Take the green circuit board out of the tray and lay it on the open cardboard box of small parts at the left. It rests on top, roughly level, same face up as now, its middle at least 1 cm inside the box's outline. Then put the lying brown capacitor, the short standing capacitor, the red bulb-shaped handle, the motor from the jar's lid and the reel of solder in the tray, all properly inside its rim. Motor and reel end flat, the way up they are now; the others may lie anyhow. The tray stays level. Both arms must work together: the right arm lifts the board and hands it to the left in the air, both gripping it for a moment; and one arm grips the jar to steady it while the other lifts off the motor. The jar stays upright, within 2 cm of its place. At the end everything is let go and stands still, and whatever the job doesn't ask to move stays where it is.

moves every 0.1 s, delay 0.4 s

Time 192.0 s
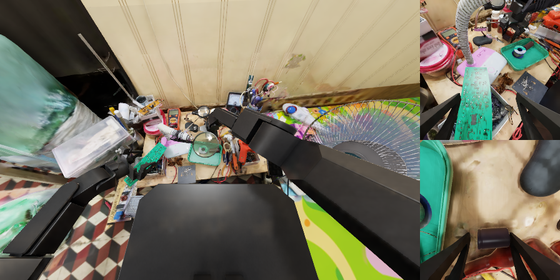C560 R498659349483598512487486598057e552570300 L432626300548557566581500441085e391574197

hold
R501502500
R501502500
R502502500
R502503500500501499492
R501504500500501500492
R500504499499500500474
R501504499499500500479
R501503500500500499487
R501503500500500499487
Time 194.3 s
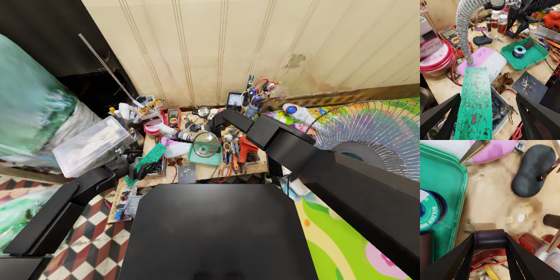C560 R497650346462591515491480598042e567577293 L432626300548557566581500441085e391574197

R470496471486510508490
R474496472486510507490
R478501477488508507490
R480505482492506506490
R486510489495504504490
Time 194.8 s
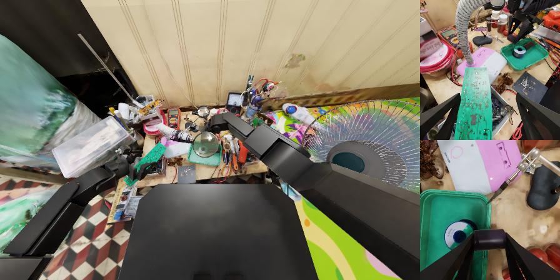C560 R488648333457590501510504599042e565585287 L432626300548557566581500441085e391574197

R491514493497502503490
R497518495
R498518496
R496514497500500500490e496496506
R494512498e495496507
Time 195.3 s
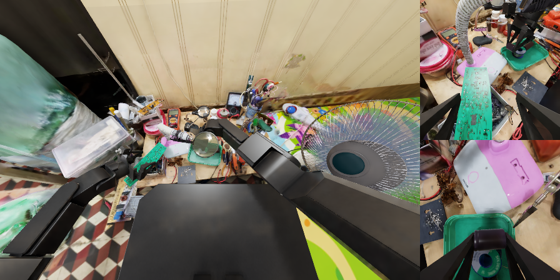C560 R480650327449586495519517597042e560589282 L432626300548557566581500441085e391574197

R497504501
R500501503
hold
hold
hold
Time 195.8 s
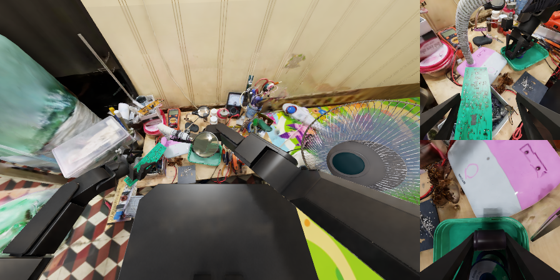C560 R478657326449586494519517597042e558588283 L432626300548557566581500441085e391574197

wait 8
R500501500501500500514
R500501500501500501507
R498500499
hold
hold
hold
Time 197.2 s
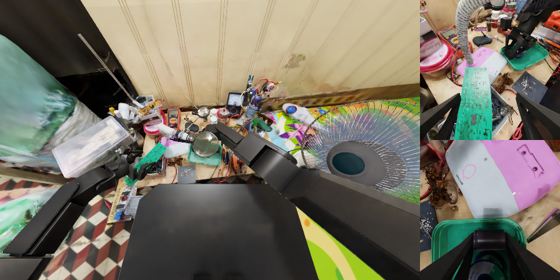C560 R478657326449586495519517597050e558588284 L432626300548557566581500441085e391574197

R499501499
R501494499
R502486499500500501500
R505478504501503504500
R511479505502506505500
R523486511505514504500
R530490517507521504500
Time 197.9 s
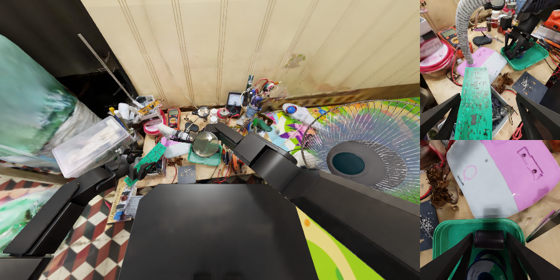C560 R478654327450586495518516597049e560589282 L432626300548557566581500441085e391574197

R534493519509522504500
R533493520510521503500
R526497520510521504500
R520502521511522504500
R518511518509522504500
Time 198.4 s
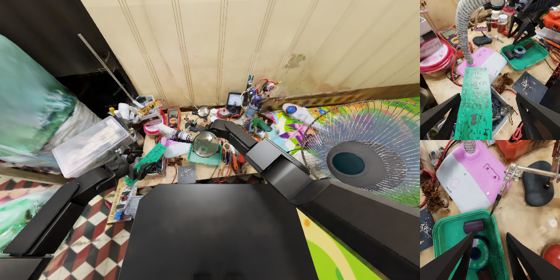C560 R489646336447583519543507590049e569594275 L432626300548557566581500441085e391574197

R515515516508521504500
R511515515507520503500
R507515512506518504500
R506516506503513503500
R507517501500509501500
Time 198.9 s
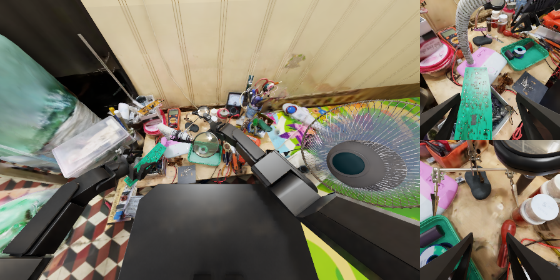C560 R502645350459572556575492565049e572599265 L432626300548557566581500441085e391574197

R505513499499505500500
R501510496
R500508495
R500508495
R500508495
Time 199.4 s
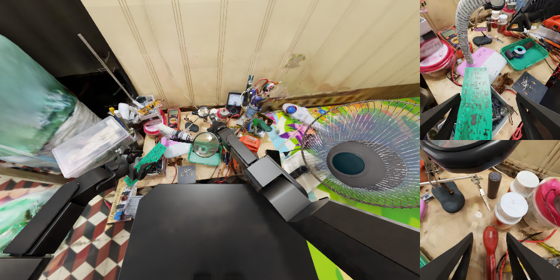C560 R505647356469564570587490548049e567601262 L432626300548557566581500441085e391574197

R499507495
R499505497
R500502499
hold
hold
hold
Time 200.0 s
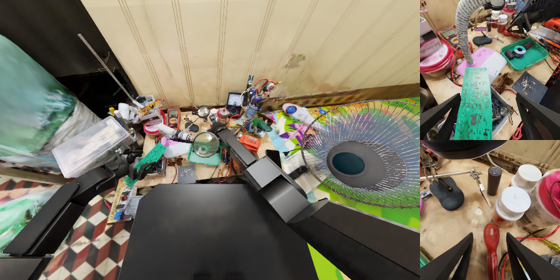C560 R505649355469565569587491548049e566602261 L432626300548557566581500441085e391574197

hold
R500505502
R500509504
R500513505
R500511508
R499508511501501500500
R499504515
R499503515
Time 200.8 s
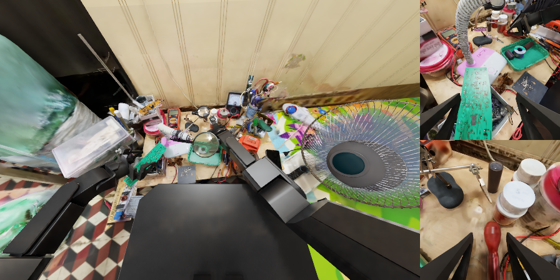C560 R505653354469566569588491547049e565601262 L432626300548557566581500441085e391574197

R500503513
R501500511
R501497509
R500496508
R500495507
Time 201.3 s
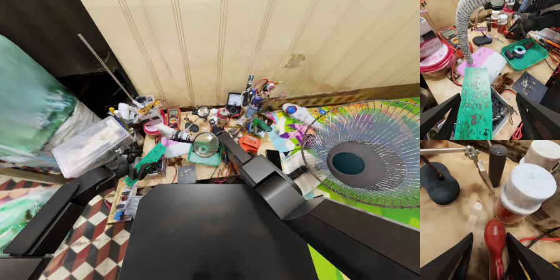C560 R504659356470566569588491547049e563601264 L432626300548557566581500441085e391574197

R500495507
R499495507
R499496505
R499499502
hold
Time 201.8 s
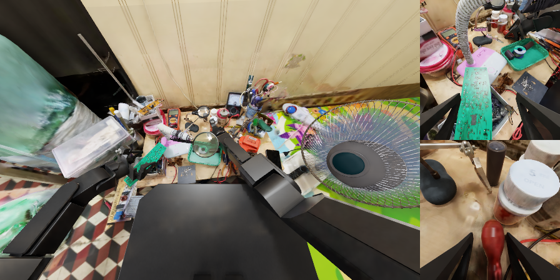C560 R505659357470566569588491547049e562600265 L432626300548557566581500441085e391574197

hold
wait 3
R500501500500501500470 L502492500499501501500
R500502500500501500470 L503482501498502502500
R499502499500500501483 L507459502499505503500
R501502499500500500490 L508445503498507504500
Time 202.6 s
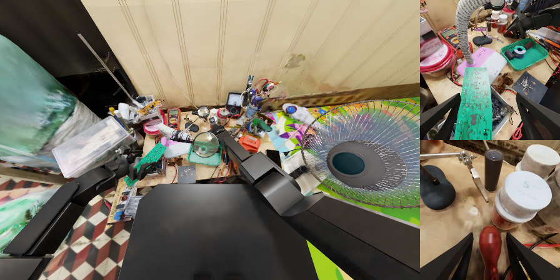C560 R505657359470565570588490546049e562600266 L432626300548557566581500441085e390573197

R502494499500500500490 L513436505499509505500
R502487499500500500490 L516434508499509505500
R501478499 L526439518500508504492
R503477497 L534444527501508505492
R504482488498498501490e519503492 L547461531500508503481
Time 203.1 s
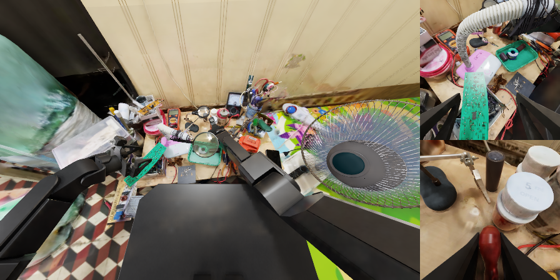C560 R504657358470566569588491547029e562600266 L434609299549566556577497436085e385568203

R501486480496494501490e522503491 L551473535501507502486
R500492471494489501490 L554484539500505500479
R496499462490487504490 L558492539500504499486
R494503458490485503490 L552496538499503499481
R497503460490485503490 L544498536498502499489
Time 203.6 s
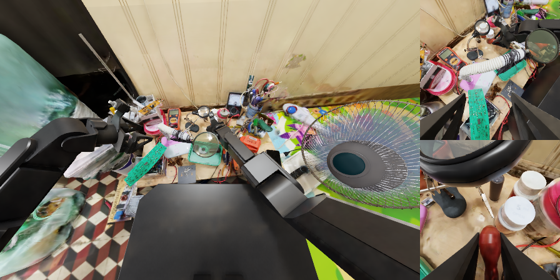C560 R503646356467567566586493550029e566600264 L448586312547573549571501429061e382566226

R497502461489486503490 L534499532499501500486e522503547
R497502462490486503490 L530500526499501500492e516496540
R495503460490485503490 L520502518499502502493
R497506459489486502490 L517501515
R497505460488486503490 L511502508
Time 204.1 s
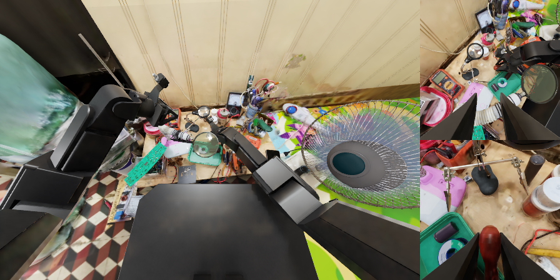C560 R499645338448576540571511570029e575600261 L472583329550573546568500426031e395577254

R497505460488486503490 L506501505e497492509
R498507461489486502490 L503501503e493489507
R498509461489486502490
R500518475492491500490 L498501502
R503526490495496498490
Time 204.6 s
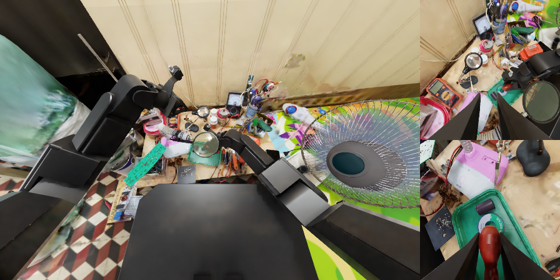C560 R495644319436576509548531582029e579600260 L479583334550574545567500426024e399576264

R504527497496499497490 Le494491504
R502523503498499497490 Le493490505
R498516505 L496501500
R498514505 L498501500
R500509502
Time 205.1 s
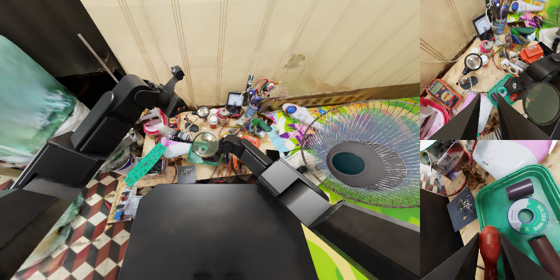C560 R494652308435575489536542583029e579599261 L479583335551574544566499425024e398573265

R501505501
hold
hold
hold
hold
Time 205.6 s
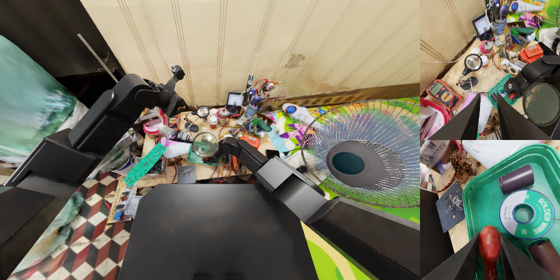C560 R494657309436576489535542583029e578599263 L478583335549575545567501425024e397571266

hold
hold
hold
hold
hold
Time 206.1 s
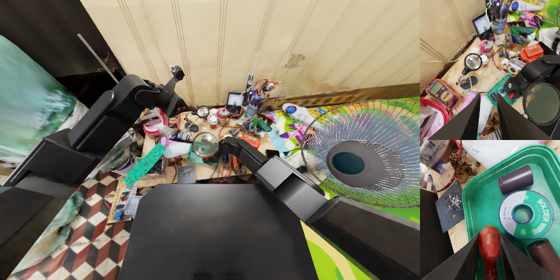C560 R494656310436576489535542584029e577599264 L478583335549575544566500425024e397571266

R499502500 L504502505
R497501500 L509504509
R497501500500500500514 L517507518500501499500
R499501501500500500512 L525509523499502499500
R504494501500501499513 L529511528e526502529
R508488500499501498505 L529511530499502500500e527500530
R513478507502502500509 L529513530
R522476515504504501507 L529513530498501500500
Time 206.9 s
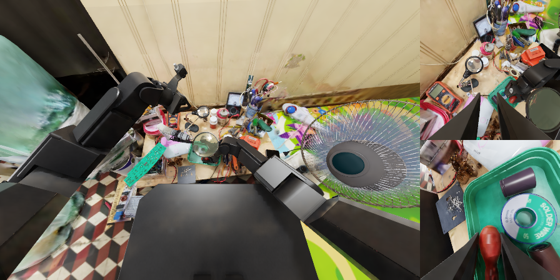C560 R492656309436576489535542584039e577599264 L482584340550575544566500425024e400571271

R532478526506506503508 L530514528498502500500
R534481533509506504505 L529513530499502500500
R534481539510506504506 L528515528498502500500
R534478543510506504500 L528517527498502500500
R535478542510506503506 L526520525499502501500
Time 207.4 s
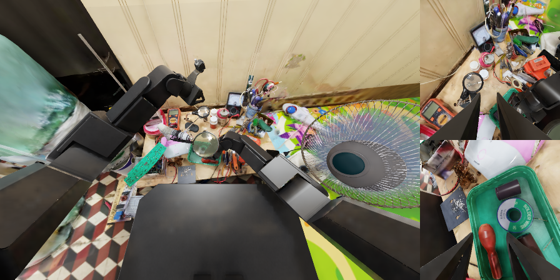C560 R498648315437577494538538584051e581597264 L496588354552575541563499422024e413570284

R537481541509507503505 L525523524498502501500
R538487540509507503507 L524526521498503501500
R537489540510507502505 L523527519499503501500
R532494539511509503510 L520531515499503501500
R528498539512510504508 L519533513499504502500
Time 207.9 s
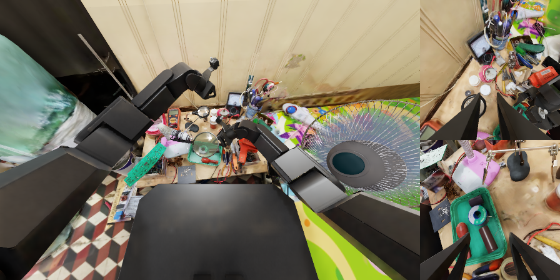C560 R511636334430570513543527587059e590592267 L508594367554575538559499419024e425567294

R524505536511510504512 L516532510498504502500
R523507537511510504508 L515529509499503501500
R521506535511510505511 L513525507499502501500
R519507534511510504508 L512523504498502502500
R512507524507507503507 L510516503499502502500
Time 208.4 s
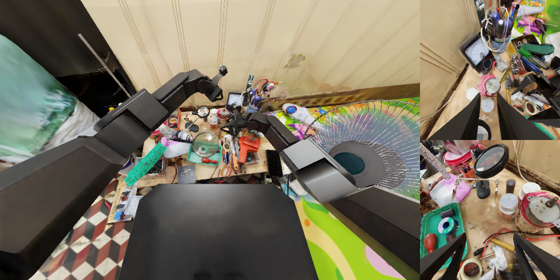C560 R521632353428558537552511585073e594588272 L516606375557575535553499415024e437564300

R507507516504505503500 L509511502
R505505508502503501500 L507507501
R504506501 L507505498
R501503499 L508503497
R501503499 L509502497
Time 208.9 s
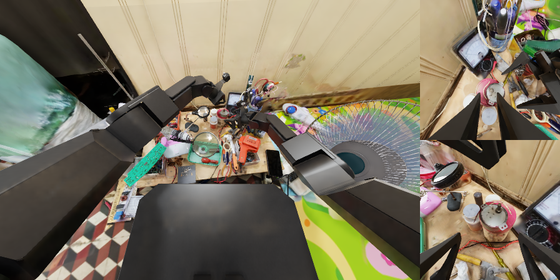C560 R528632369430543557563500578086e593586276 L519614378557575533550500414024e444561303

R501503499 L509502497
R501503499 L509502497
R501503499 L507502498
R501502499 L502502499
R501502499 L499502500
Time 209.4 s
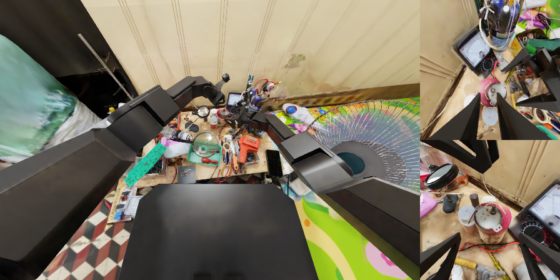C560 R529633369431544557564500577086e592585277 L519615378557576533551500414024e445561304

R501502499
R501502499
R501502499
hold
R498502503501499501500 L501507500
R495502507502499503500 L503512501
R493505510502499502500 L505519500
R489502513 L507521500
R489502512501499501500 L504519500
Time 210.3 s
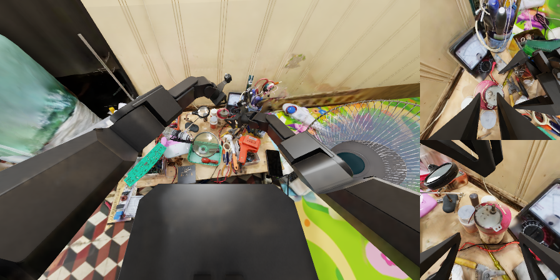C560 R529633369430543558564500577086e591585278 L521615378557575533550500413024e447561304

R490503511 L501516501
R492507509 L500513501
R491506508 L501511500
R490505508 L502510499
R490504509 L502510499
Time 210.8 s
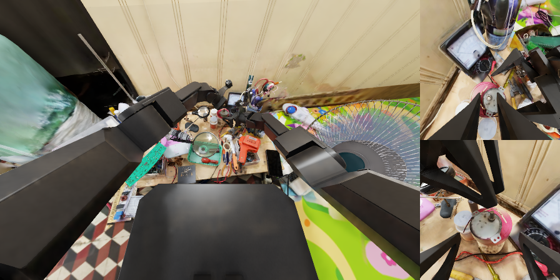C560 R526635373428539558563500578086e587582283 L523623378557575532550500413024e452561305

R491503509 L502510499500499501495
R492503509 L502508499500500501495
R496502506 L504505498
R498501503 L501504499
hold
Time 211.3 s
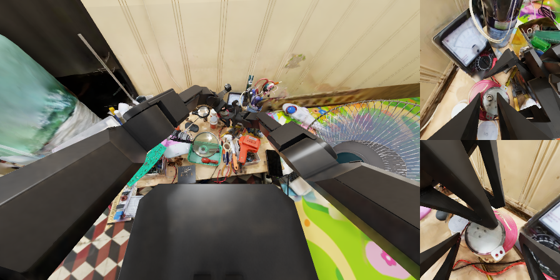C560 R522638376428539557563500578086e582580288 L523628378556576533550500413022e455561305

hold
hold
R500499502
hold
hold
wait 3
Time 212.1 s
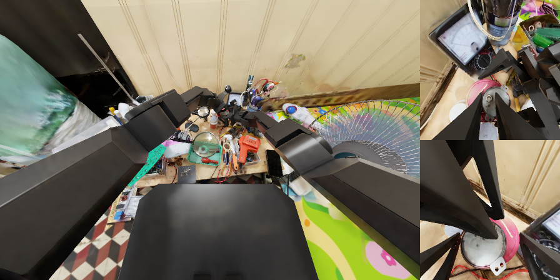C560 R521638377428539557563500578086e579578290 L523629378556576533550500413019e456561305

R499502499
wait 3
R498501500500500500477 L500502500
R497501500500500500477 L501504500
R497501500500500500488 L500504500500499500480
R498501500500500501488 L498503500500499500480
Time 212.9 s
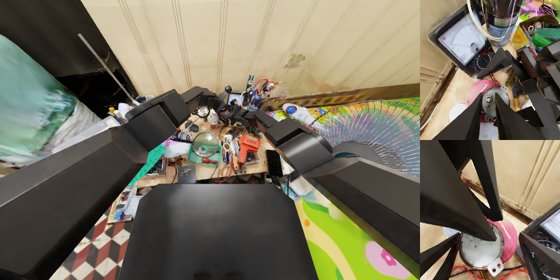C560 R521638378428539558563500578086e579578290 L523629378556576533550500413019e456560305

R498501500500500501488 L498502500500500500493
R498501501 L497504500499500500493
R498501500 L497504500499499500493
L498503500
L500502499
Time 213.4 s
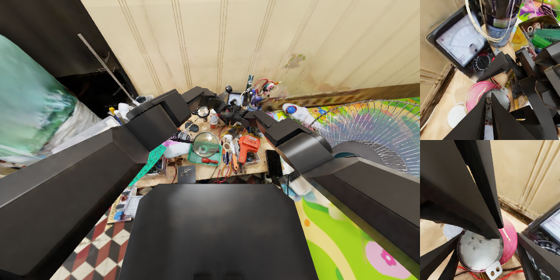C560 R521638378428539558563500578075e579578291 L524629378557576533550500413007e457560305

L496494501499501501493
L493487503
L489477504499501502493
L485467507500501501493
R504502501 L479453499502498499493
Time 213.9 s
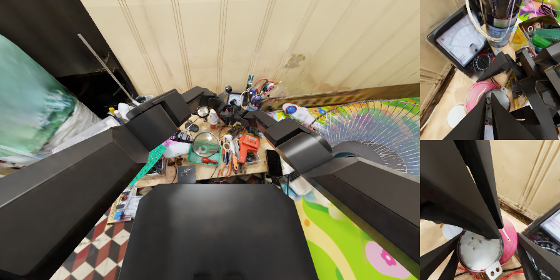C560 R520638378428539558563500578075e579578291 L524629378556577532549500413007e455560305

R506502501 L475445488502496498493
R505502501 L477441473503498495493
R504502501 L481445464503498495493
R504501501 L483444461504498494493
R504501501 L481443460505498494493
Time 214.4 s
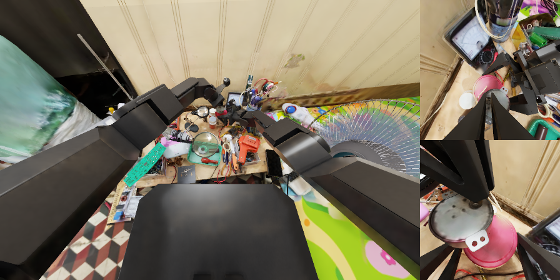C560 R518638378428539557562501578075e578578291 L514614376550581530552499415007e443561303

R503501501500500499514 L476452454505498494493
R503501501500500499511 L473460448505499494493e460517462
R500500501501500500508 L473474440505500495493e460519455
L475481436506500494493
R498501500 L474491432506502494493
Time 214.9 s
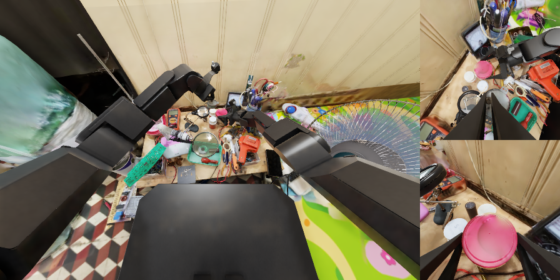C560 R519638378428539557562500578077e578578291 L502591359552578536559498419007e420569289

R498501499 L474496431506502494493
R503498495 L473501432505501495493
R508495491 L474500431506502496493
R514493486 L473502432506502496493
R517498479 L473503433505501496493
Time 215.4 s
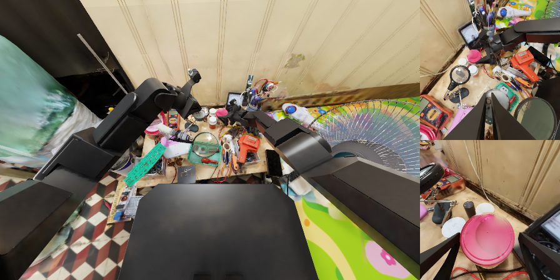C560 R520638378428539558563500578085e580579290 L489586329558570541560498420007e400575264

R518487472 L474518441504501497493
R518471468 L478529447504503496493
R515464470502499503500 L483547469501502497493
R511465474503499502500 L486559489499501499493e503506476
R504474481502499502500 L489565509499498498493e513523490
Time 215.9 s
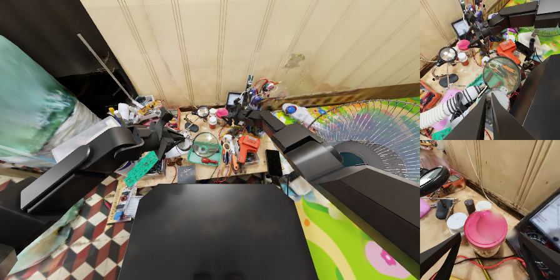C560 R527633373430542557563500578085e589582282 L477590298565559548559500419007e384570234

R502483484502499503500 L493566511498498497493
R502495489 L498560515500499498493
R502503491 L501553521502499498493
R501506494 L506540529505498496493
R500505494 L507534529506498497493
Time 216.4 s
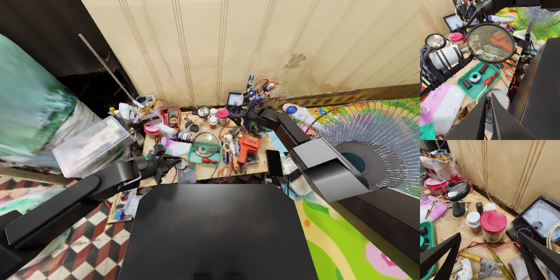C560 R533619364428539558562498578085e600586269 L473614291571552547555500417007e382569221

R500505494 L510529529506498497493
R500505494 L511525529506498497493
R501506496 L512523529506498497493
R501503498 L512523529506499497493
L509523524503498499493
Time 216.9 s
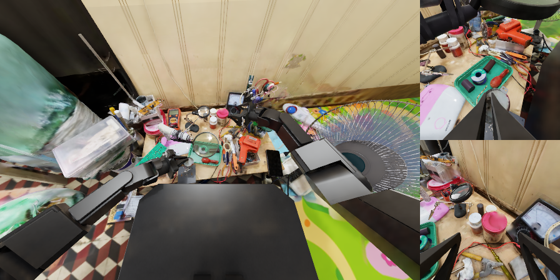C560 R533618363428538558562498578085e601587267 L476632303573543553556506417007e392581226

L506523521500497502493
R501502499 L502520510495497505493
L500518505491496507493
L499514502490495507493
L501512503491496507493
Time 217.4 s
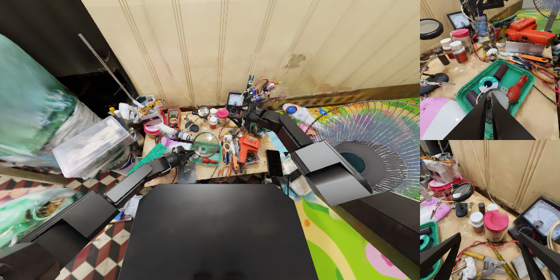C560 R533619362428538558562499578085e601587267 L481642315573537557558511419007e402589233

L503507504493497505493
L502505504495497504493
L502503502498498501493
L502503501
L501503500
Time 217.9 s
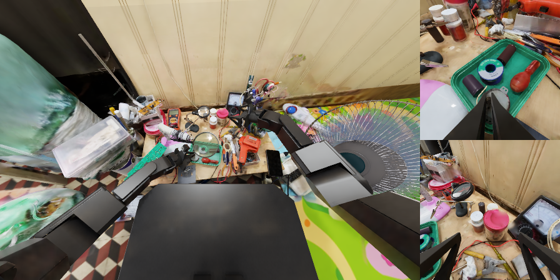C560 R533619361428539558562499578085e601587266 L480651316562557554562506422007e405592235

L501503500
L501503500
L501503500
L501503500
L500503500
L499503500
L499503500
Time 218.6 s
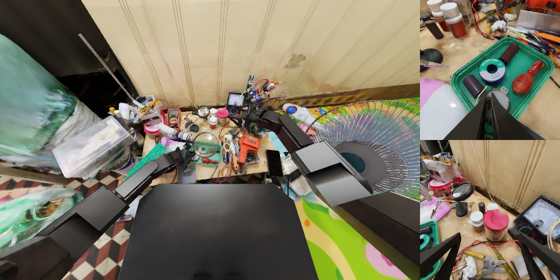C560 R533619361428539558562499578085e601587266 L480651316561558554563506423007e406592236

L499502500
L499502500
L499502500
L499502500499500501517
L499502500499500501517
L500501500500500500514
L502497501
L502497500
L502497500
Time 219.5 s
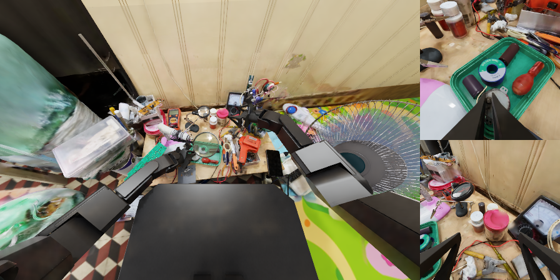C560 R533619361428539558562499578085e601587266 L480653316560560554564505423021e406592236

hold
L498493498504502496500
L496488495507504491500
L486482485505503494511
L476481475501502498511
L477474467497501501523
L480470467494500504518
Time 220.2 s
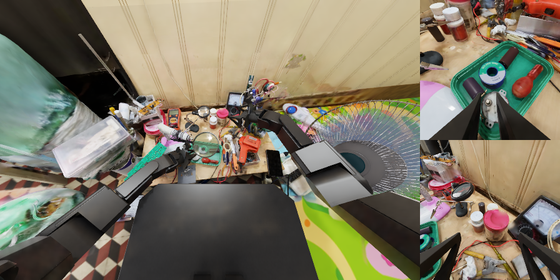C560 R533619361428539558562499578085e601587266 L482648317566550555562505422023e404591234

L486468469495501504523
L487471473495501504515
L490478481497500503514
L492484486499501502507
L495492492
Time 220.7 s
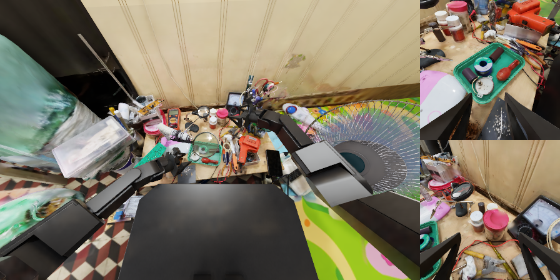C560 R533619361428539558562499578085e601587266 L473638302566557550561499421056e394583225

L495497497
L495500500
L496500499
L496500499
L497500499
